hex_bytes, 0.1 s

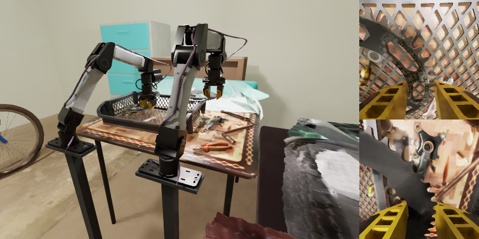R 160 215 830, 5 99 12, 94 -1 -33, 33. L -184 317 984, 0 100 -1, 91 -1 -41, 34. Camera 373, 0 37 93, 100 1 0

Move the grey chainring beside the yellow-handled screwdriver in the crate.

800800800800800800FFF80B7EF84E7FF8067E5FFF
